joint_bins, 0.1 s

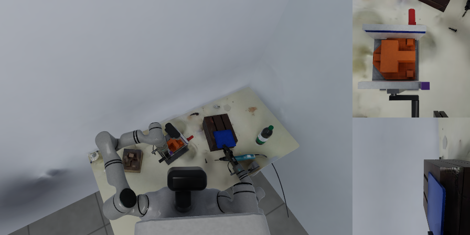R joints -5 115 -66 -38 -49 -76 134, 378 -303 109, 92 38 0, 0 0 -100, 21. L joints -77 -78 120 101 92 96 151, 291 67 221, 7 -12 -99, -81 -58 1, 4. Camera -146 48 1287, 54 -4 -84, -4 -100 2

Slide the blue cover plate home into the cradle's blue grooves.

129 127 121 128 135 131 126 80 128 128 128 128 128 128 128 12
